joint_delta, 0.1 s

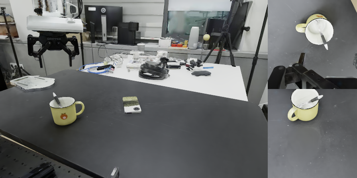R joints 21 -19 -15 -165 13 153 -55, 364 68 234, 7 18 -98, -77 64 6, 87. Camera -36 -401 398, 84 36 -41, 40 -91 2

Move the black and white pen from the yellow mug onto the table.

R635601407508683592238500
